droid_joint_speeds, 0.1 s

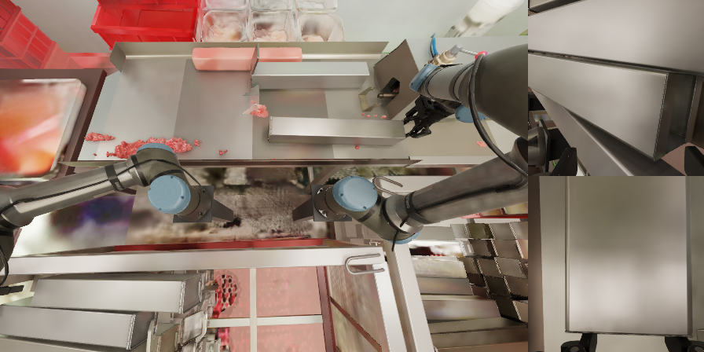R joints -126 -102 -117 -57 97 -125, 321 -652 77, 0 19 -98, 100 -3 0, 60. L joints 31 -158 -29 -136 113 -81, -305 870 66, 2 -83 -56, -15 55 -82, 87. Camera -112 -1 768, 30 -1 -95, -1 -100 1

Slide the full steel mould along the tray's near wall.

[0.04, 0.04, -0.05, 0.02, 0.01, 0.04, 0.31, 0.00, 0.00, 0.00, 0.00, 0.00, 0.00, 0.00]
